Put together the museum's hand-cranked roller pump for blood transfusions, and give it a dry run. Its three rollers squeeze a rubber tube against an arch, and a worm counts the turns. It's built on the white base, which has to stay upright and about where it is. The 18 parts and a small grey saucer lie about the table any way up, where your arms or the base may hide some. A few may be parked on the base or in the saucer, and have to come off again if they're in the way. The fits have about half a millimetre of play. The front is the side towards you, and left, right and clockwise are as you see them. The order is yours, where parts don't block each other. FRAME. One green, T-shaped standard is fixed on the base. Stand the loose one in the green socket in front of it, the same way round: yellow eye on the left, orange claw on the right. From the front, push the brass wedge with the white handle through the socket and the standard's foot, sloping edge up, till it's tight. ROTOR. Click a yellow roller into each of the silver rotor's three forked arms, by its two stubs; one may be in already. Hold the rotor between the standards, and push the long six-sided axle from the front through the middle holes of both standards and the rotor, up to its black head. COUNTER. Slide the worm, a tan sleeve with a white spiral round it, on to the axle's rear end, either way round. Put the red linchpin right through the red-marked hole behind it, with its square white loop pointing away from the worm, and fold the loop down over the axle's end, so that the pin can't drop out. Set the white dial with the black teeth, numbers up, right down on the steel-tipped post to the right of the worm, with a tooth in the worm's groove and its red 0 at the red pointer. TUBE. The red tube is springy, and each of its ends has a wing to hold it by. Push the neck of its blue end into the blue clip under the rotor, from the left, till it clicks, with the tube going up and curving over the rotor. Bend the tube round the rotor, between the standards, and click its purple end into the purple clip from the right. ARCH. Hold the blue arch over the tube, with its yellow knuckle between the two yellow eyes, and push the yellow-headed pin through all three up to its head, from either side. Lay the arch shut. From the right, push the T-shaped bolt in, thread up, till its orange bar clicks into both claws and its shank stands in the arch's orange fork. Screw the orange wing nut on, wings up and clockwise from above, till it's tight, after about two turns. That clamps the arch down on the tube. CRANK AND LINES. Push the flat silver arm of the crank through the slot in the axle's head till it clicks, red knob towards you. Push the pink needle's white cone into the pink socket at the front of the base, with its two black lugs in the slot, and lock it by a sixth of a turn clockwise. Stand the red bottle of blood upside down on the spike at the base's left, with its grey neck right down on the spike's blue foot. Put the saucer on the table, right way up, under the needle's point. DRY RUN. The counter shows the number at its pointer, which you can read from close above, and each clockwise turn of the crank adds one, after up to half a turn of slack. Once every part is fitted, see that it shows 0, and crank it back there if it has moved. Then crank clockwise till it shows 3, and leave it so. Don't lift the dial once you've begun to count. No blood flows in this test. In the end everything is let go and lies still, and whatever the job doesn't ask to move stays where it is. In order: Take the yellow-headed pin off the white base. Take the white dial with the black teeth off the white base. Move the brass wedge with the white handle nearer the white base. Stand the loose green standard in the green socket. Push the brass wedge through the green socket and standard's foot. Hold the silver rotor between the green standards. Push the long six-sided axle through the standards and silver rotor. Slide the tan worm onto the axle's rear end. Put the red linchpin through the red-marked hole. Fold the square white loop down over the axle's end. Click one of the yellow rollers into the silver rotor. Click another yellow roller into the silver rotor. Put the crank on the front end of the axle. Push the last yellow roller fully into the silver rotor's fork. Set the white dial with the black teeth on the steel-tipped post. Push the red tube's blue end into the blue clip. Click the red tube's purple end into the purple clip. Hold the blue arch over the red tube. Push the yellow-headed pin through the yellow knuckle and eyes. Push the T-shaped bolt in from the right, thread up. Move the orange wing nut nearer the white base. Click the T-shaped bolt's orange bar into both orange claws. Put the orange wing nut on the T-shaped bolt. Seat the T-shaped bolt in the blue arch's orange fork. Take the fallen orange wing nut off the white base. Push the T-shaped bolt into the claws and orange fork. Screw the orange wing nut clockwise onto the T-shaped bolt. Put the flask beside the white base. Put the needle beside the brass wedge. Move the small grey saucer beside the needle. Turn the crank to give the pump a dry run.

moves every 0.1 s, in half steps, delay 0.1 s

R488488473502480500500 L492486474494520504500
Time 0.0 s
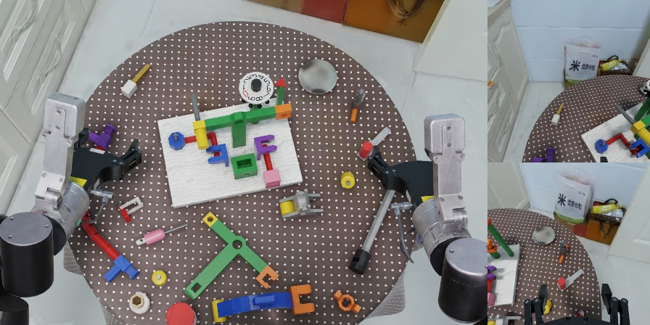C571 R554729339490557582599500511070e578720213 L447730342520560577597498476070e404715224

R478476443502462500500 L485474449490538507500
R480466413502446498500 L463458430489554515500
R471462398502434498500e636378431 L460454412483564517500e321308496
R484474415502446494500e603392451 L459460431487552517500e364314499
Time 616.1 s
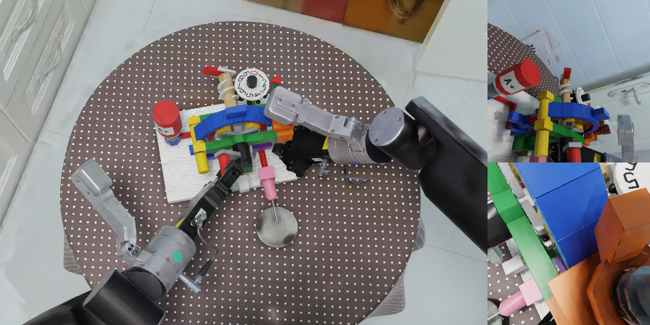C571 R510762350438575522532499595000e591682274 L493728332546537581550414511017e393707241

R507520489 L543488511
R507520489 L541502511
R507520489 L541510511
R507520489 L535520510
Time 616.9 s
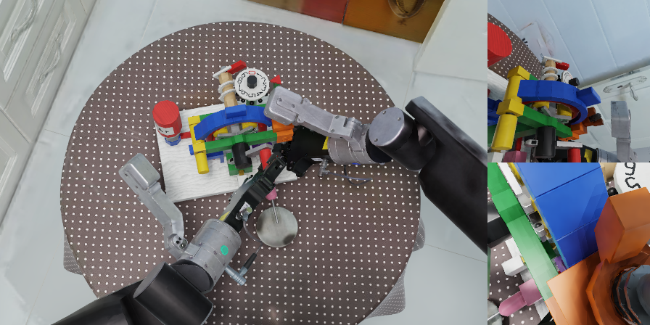C571 R510762350438575522532499595000e591682274 L507732334547535581549413510017e406714246

R507520489 L500546502
R507520489 L488546501
R507520489 L482544499
R507520489 L472540498
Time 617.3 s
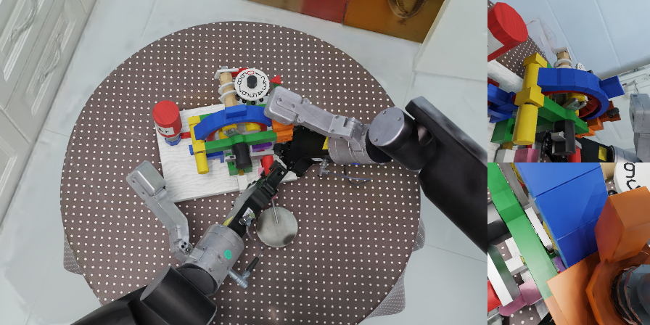C571 R510762350438575522532499595000e591682274 L507740334547535581549413510017e407715243

R507520489 L466534496
R507520489 L460526495
R507520489 L458518495
R507520489 L458506495
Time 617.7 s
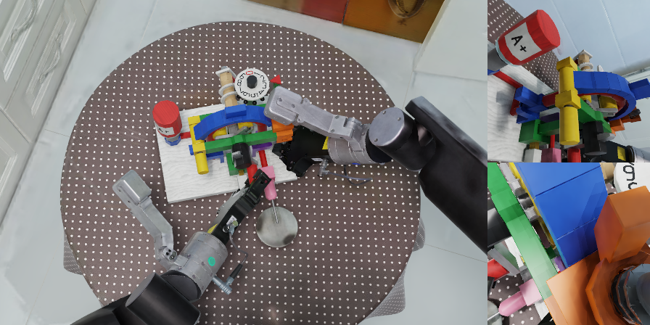C571 R510762350438575522532499595000e591682274 L501746333547536581549413510017e403714240

R507520489 L456498495
R507520489 L458490495
R507520489 L460482495e472484478
R507520489 L466474496e475486482
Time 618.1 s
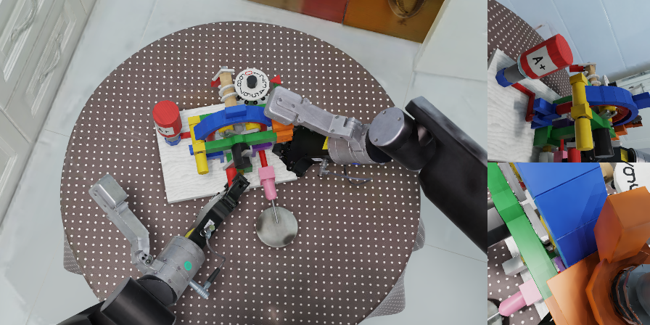C571 R510762350438575522532499595000e591682274 L493745332547536581549413510017e396710237

R507520489 L470470496
R507520489 L480466499
R507520489 L486462501
R507520489 L496456502
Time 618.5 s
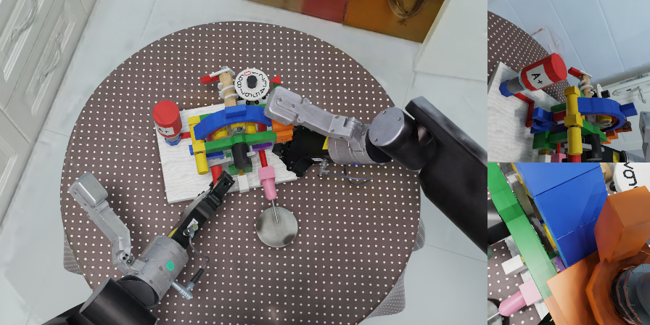C571 R510762350438575522532499595000e591682274 L488740331547536581549414510017e392708235

R507520489 L502454504
R507520489 L514456507
R507520489 L523458509
R507520489 L518472507
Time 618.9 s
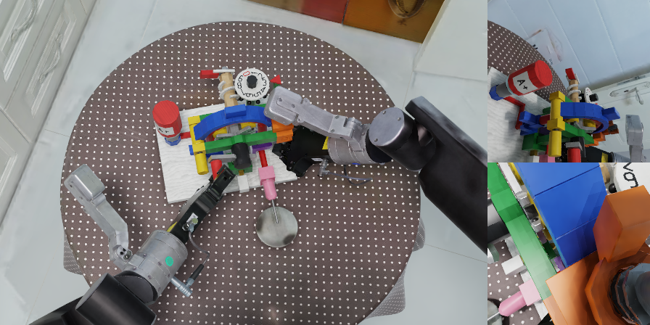C571 R510762350438575522532499595000e591682274 L489732331546537581550414511017e391707236

R507520489 L508486505
R507520489 L502494504
R507520489 L502494504
R507520489 L502494504
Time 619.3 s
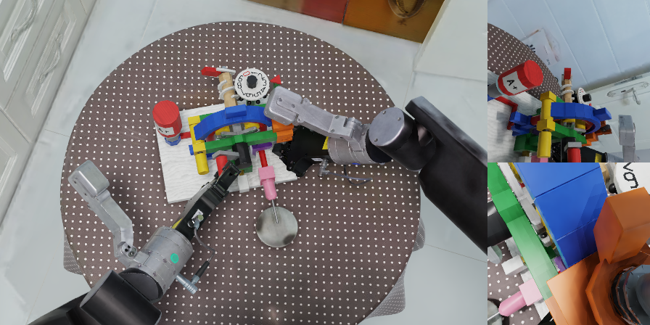C571 R510762350438575522532499595000e591682274 L491730331546537581549414511017e393708238

R507520489 L502494502
R507520489 L502494502
R507520489 L502494504
R507520489 L512486505
R507520489 L525478508
R507520489 L522480507
R507520489 L510488505
R507520489 L502496504
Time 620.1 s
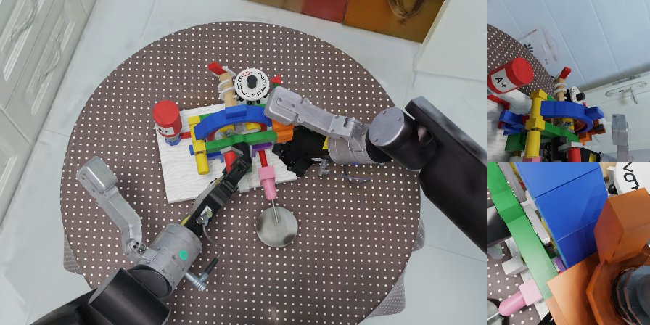C571 R510762350438575522532499595000e591682274 L494728332546537581549414511017e395709239

R507520489 L502496502
R507520489 L500496502
R507520489 L500496502
R507520489 L500496502
R507520489 L500496502
R507520489 L502496502
R507520489 L500498502
R507520489 L500498502502498498518
R507520489 L500498502502498498518
R507520489 L502498502500500500515
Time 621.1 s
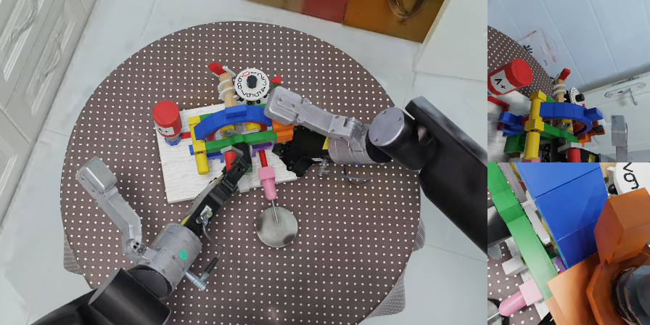C571 R510762350438575522532499595000e591682274 L493727332546535582549413510024e395709239

R507520489 L504502498
R507520489 L504502498
R507520489 L506504496
R507520489 L506504496
R507520489 L504504496
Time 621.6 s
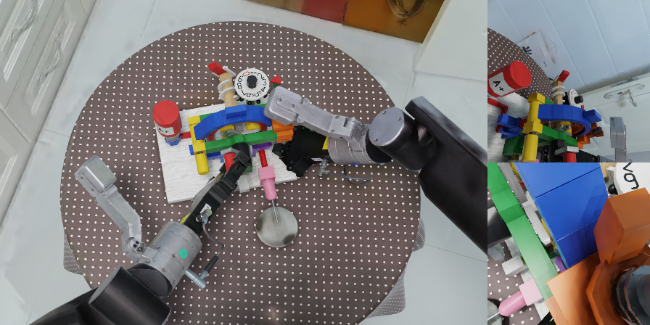C571 R510762350438575522532499595000e591682274 L493727333546535582549413510033e395709239

R507520489 L502504496
R507520489 L502504498
R507520489 L504502498
R507520489 L502502498
R507520489 L502502498
R507520489 L502502498
R507520489 L502502498
R507520489 L502502498
R507520489
R507520489
R507520489 L498504496
R507520489 L494508494
R507520489 L494508494500502500467
R507520489 L496502498500500500467
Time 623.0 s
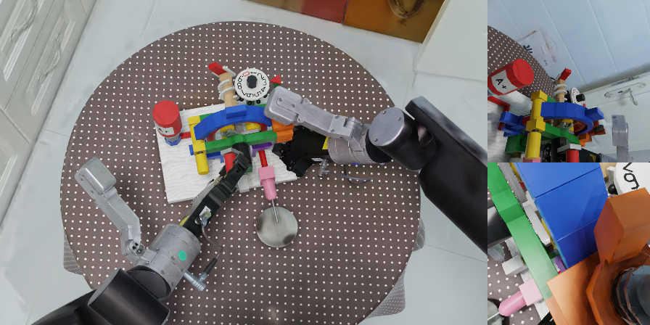C571 R510762350438575522532499595000e591682274 L493728332546536581549413510028e395709239

R507520489 L498500500500500500479
R507520489 L498498502502500500485
R507520489 L500498502502500500485
R507520489 L498500502500498500485
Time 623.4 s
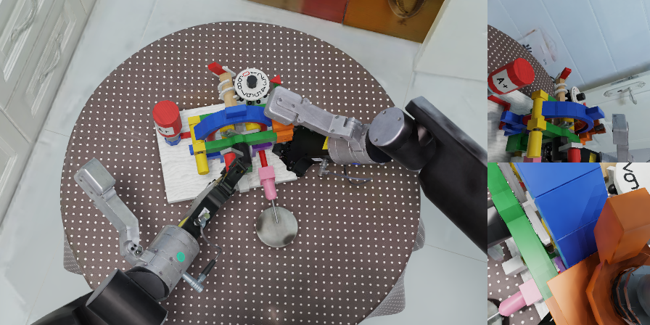C571 R510762350438575522532499595000e591682274 L493728332547535581549413510017e394709239

R507520489
R507520489
R507520489
R507520489
R507520489
R507520489
R507520489
R507520489
R507520489 L486510497
R507520489 L474520496
